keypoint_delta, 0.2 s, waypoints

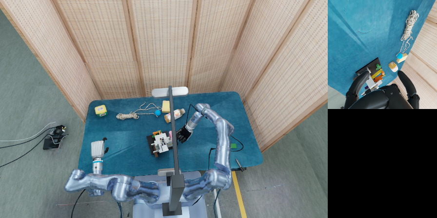R 45 1184 531, -100 3 -4, 2 100 6, 19, tips -29 100 108, -50 115 132, -52 87 95, -55 85 65, -70 83 53. L -403 1200 491, 46 69 56, -12 -57 81, 51, tips 25 94 124, 45 132 140, 38 76 82, 48 74 63, 62 70 51. Camera 1406, -1 84 54, 100 1 0

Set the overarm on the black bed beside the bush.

R498509499501515504499477501t500500500i500500500 L500500500499497504500502496t500500500i500500500l500500500
